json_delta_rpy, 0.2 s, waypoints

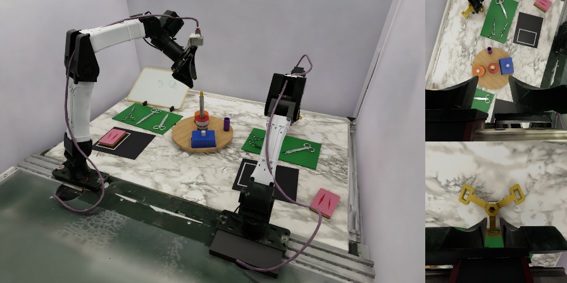R 585 -302 41, 55 7 -83, 11 -99 -1, 34. L 385 46 261, 19 -74 -64, -96 -27 3, 79. Camera -473 -370 673, 75 29 -59, 37 -93 0

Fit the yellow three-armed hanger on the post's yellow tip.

{"right": {"position": {"x": 0.8, "y": 0.0, "z": 4.0}, "rotation": {"roll": 0.2, "pitch": -0.6, "yaw": -0.2}}, "left": {"position": {"x": 0.1, "y": 0.2, "z": -0.1}, "rotation": {"roll": 0.1, "pitch": -0.1, "yaw": -0.1}}}
